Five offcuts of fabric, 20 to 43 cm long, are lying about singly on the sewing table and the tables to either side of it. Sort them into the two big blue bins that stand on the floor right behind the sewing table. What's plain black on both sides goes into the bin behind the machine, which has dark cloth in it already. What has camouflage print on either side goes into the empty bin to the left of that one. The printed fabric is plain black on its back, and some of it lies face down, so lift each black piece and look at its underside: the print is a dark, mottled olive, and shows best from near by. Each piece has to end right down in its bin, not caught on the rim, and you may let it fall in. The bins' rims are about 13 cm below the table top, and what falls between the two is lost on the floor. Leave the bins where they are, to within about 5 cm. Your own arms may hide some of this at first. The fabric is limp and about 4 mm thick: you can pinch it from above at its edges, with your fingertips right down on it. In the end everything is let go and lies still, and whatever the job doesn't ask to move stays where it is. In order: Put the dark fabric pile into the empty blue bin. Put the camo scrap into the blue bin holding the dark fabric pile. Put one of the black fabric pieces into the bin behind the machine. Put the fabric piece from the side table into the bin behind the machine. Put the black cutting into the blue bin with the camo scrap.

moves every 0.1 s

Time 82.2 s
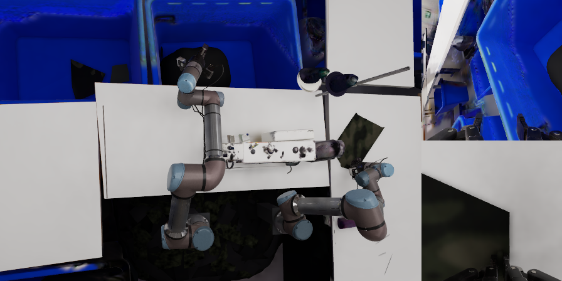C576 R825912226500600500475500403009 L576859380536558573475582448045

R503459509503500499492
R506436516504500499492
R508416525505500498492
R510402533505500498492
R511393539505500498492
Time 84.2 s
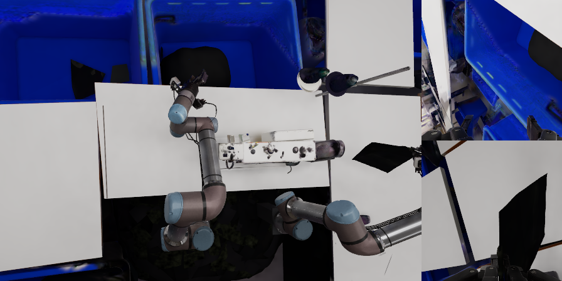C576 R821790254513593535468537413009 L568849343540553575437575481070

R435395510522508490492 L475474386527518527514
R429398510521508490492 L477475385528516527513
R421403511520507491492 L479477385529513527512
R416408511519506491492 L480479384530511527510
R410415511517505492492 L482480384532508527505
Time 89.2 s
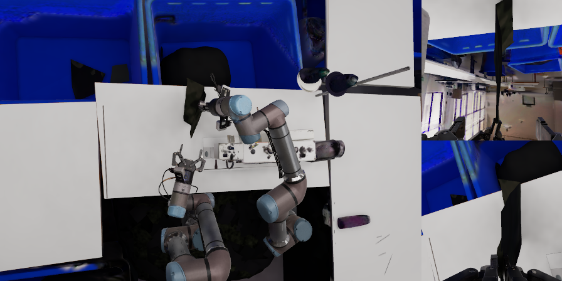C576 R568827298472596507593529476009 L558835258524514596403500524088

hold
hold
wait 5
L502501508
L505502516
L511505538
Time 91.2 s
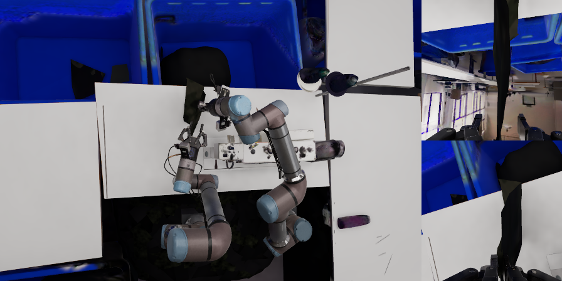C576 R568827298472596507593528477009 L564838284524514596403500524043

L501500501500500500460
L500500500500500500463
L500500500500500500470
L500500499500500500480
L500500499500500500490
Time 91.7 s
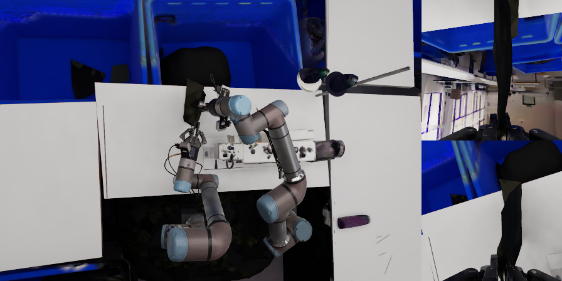C576 R568827298472596507593528477009 L564838284524514596403500524010

L500500499500500500490
R500500500500500500537 L500500499500500500490
R500500500500500500537
R500499500500500500537
R501498500500500500537
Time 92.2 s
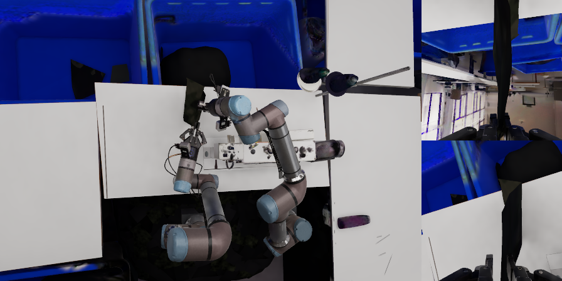C576 R568827298472596507593528477021 L564838284524514596403500524010

R502495500500500500525
R503492499500500500510
R505486499
R506481498
R505485499
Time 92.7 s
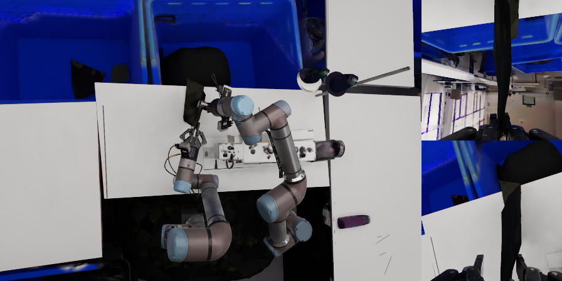C576 R569823298472596507593529477045 L564838284524514596403500524010

R503490499
R502495500
hold
hold
R500502500
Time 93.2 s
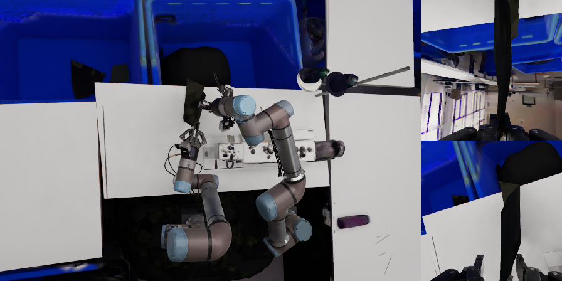C576 R569820298472596507593529477045 L564838284524514596403500524010

R500503500
R500502500
R500502500
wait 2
R506498498500502500500 L493497504
R513495495500504501500 L486493508501501500490
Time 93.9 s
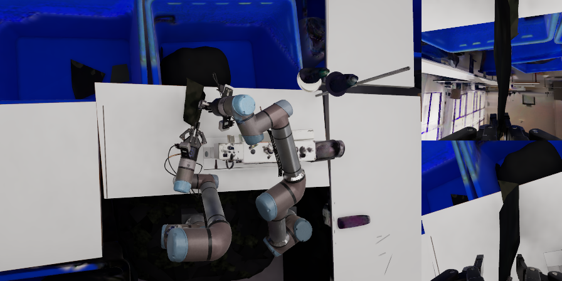C576 R570822298473596507593528476045 L564838284524514596403500524010

R533487487501511503500 L466483519502501499490
R551479479502516505500 L449475529503501499490
R570474471503522506500 L431468541504500499490
R584470465504526507500 L419464550505499499490
R593468461505529508500 L411463558505498499490
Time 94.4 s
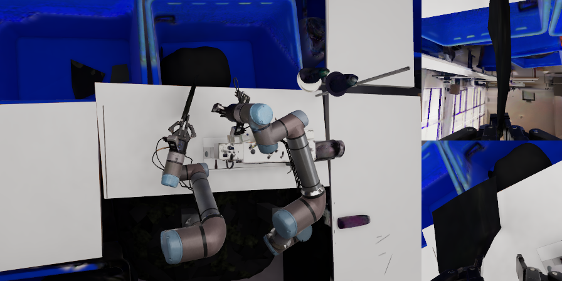C576 R586816293470594513586533461045 L548830294524510596403500525010

R598467459505530508500 L407465563505496499490
R600467458506531508500 L406469568504493499490
R601467458506531508500 L405473571503491499490
R601467458507531507500 L406479575502489499490
R600467459507531506500 L407484578502488499490
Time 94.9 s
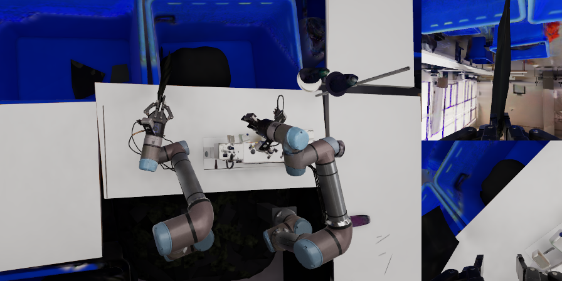C576 R616806282469591528567542439045 L519821313517506598402500517010

R590470463507528505500 L408490580501486500490
R580473467507525505500 L408495582500485500490
R562479474505520504500 L409500583499483500490
R547484481504515503500 L410504583498483500490
R530489488503510502500 L411508584497482500490
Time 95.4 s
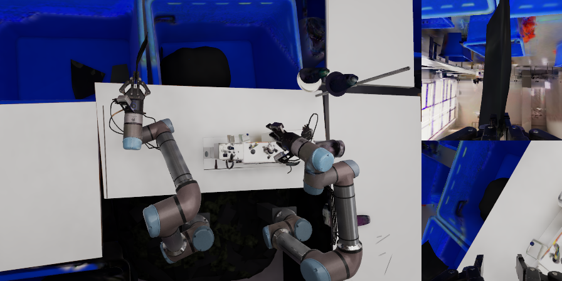C576 R639799274473587541548549427045 L491819337501506600400500501010

R518493493502506501500 L411511584497481500490
R510495496501503500500 L412514584496481499490
R505496498 L413516583496481499490
R502497499 L419517578496482499490
R501498499 L425517572496483499490
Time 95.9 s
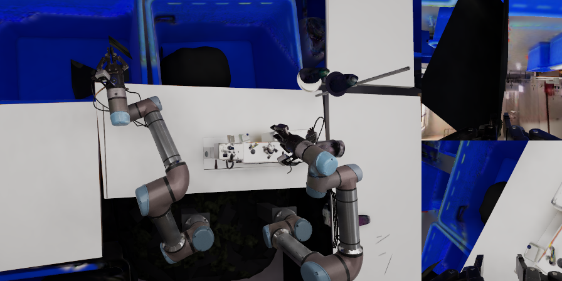C576 R642798273474587542545550426045 L464822361482509598402500482010

L436515561496485499490
L446514552497487499490
L459511538497490500490
L470509528498493500490
L481507517499495500490
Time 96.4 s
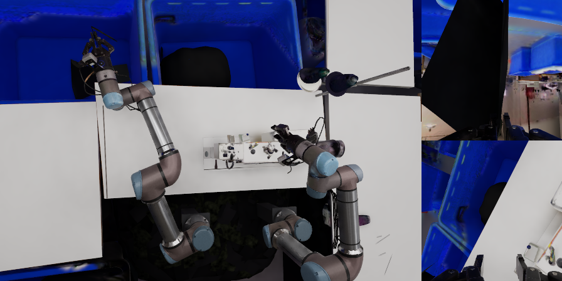C576 R642797273474587543545550426045 L449825375471512595404500470010

L489505510
L494504505
L497503502
L499503501
L499502501
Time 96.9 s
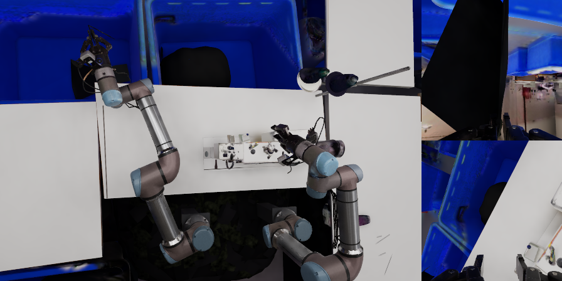C576 R642797273474587543545550426045 L446826377468512594405500468010

L500502501
hold
hold
hold
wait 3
L500500499500500500535
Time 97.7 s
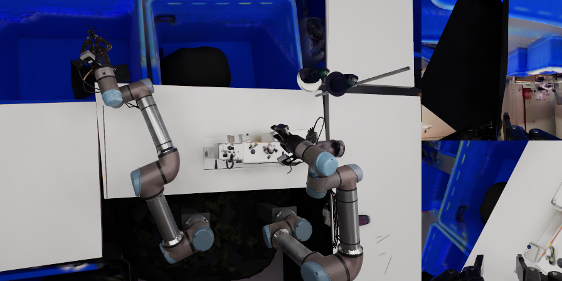C576 R642797273474587543545550426045 L446827377468513594405500468010

L500500498500500500535
L501499496500500500535
L502497494500500500535
L505491487498500500540
L508488482497500499529
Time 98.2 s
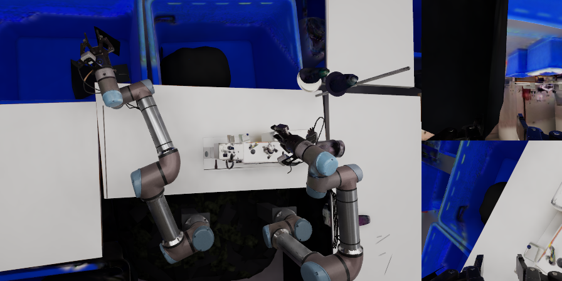C576 R642797273474587542545550426045 L446827376468514594405500468045

L517479464492500498536
L526471448488500497536
L531466439486500496531
L533465434485500496525
L529471443487500496512
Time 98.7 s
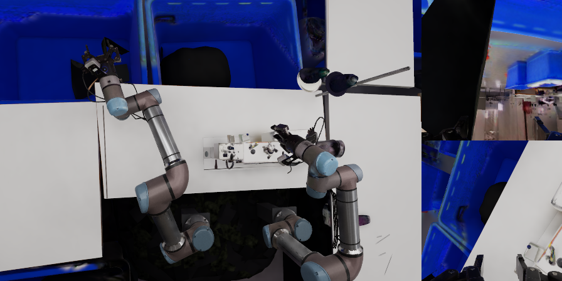C576 R642797273474587542545550426045 L454819363469526592405500468084

L523476454489500497507
L515484469493500498500
L509489481496500499500
L505493490
L502496495
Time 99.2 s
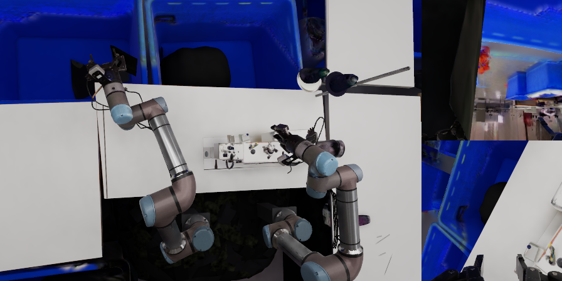C576 R642797273474587542545550426045 L459815354470533589405500468088

L501497497
L500497498
L500497499
L500498500
hold
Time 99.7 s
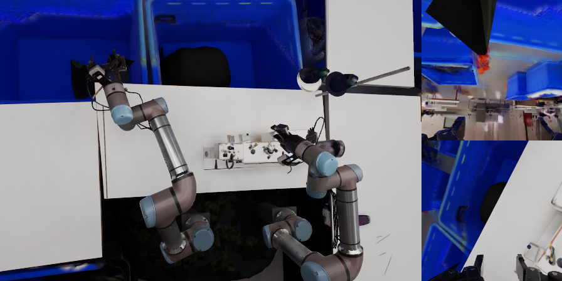C576 R642797273474587543545550426045 L459814353470533589405500468088

hold
hold
hold
hold
hold
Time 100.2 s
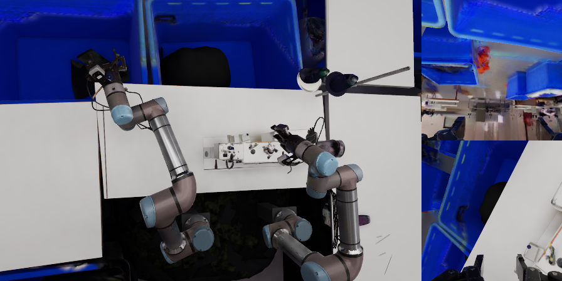C576 R642797273474587542545550426045 L459814353470533589405500468088

hold
hold
hold
L500502500
hold
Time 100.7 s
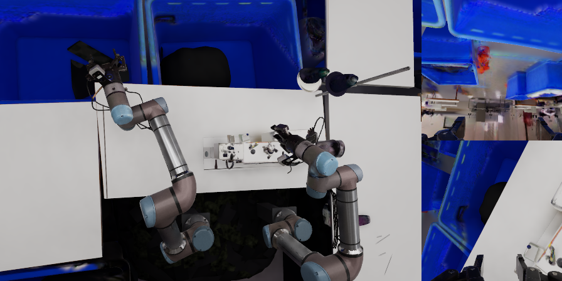C576 R642797273474587542545550426045 L459814353470533589405500468088

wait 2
L502510503497500499500
L503518505495500498500
L507544513487500496500
L511565520480500494500
L515588526472500492500
L519603529467500491500
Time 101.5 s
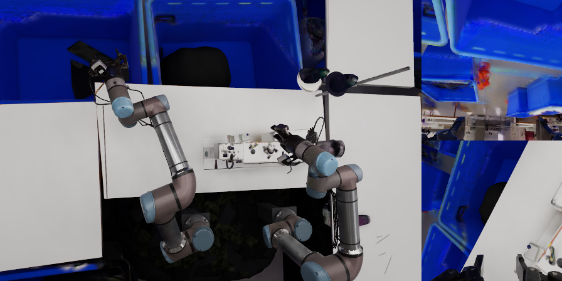C576 R642797273474587542545550426045 L461826357471545585405500468088

L521613529462500489500
L523617528460501489500
L523610524461500489500
L522601520463500490500
L518579514470500492500
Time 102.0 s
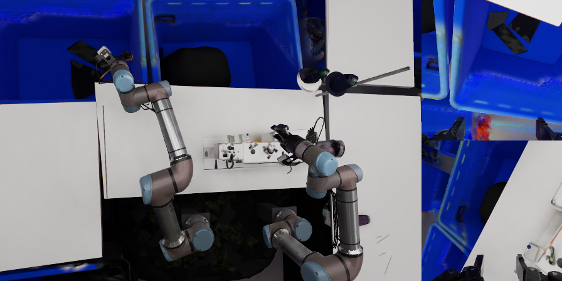C576 R642797273474587542545550426045 L467863367480579558405500468088

L514560509477500493500
L509539505485500496500
L505523502491500497500
L503512501496500499500
L501505500
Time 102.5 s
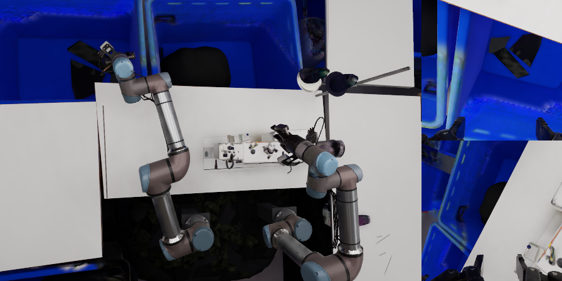C576 R642797273474587542545550426045 L470875369485588545405500468088

hold
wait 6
L500498500
L500497500
L500497500
hold
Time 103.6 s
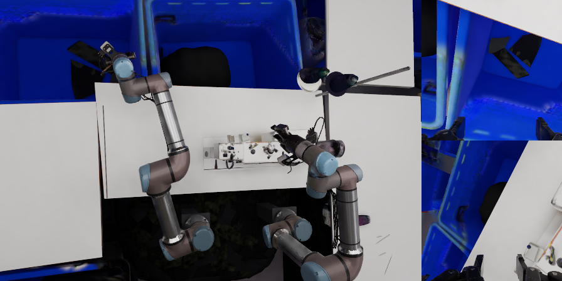C576 R642797273474587542545550426045 L470875369485588545405500468088

hold
hold
hold
hold
hold
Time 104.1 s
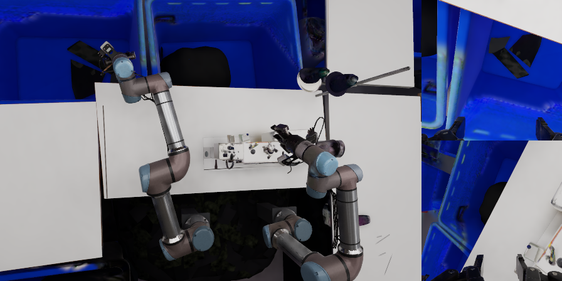C576 R642797273474587543545550426045 L470875369485588545405500468088

hold
hold
hold
hold
hold
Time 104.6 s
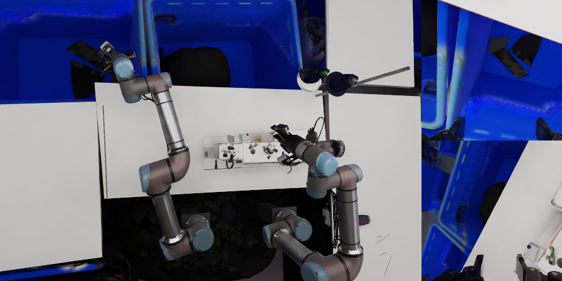C576 R642797273474587543545550426045 L470875369485588545405500468088

hold
hold
hold
hold
hold
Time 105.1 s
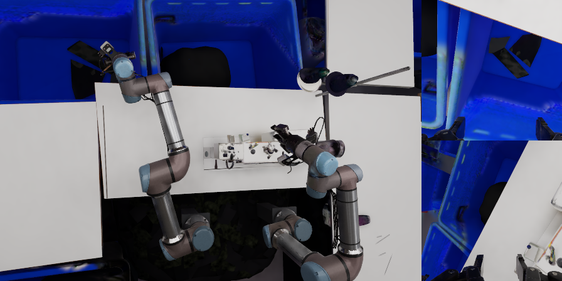C576 R642797273474587543545550426045 L470875369485588545405500468088

done
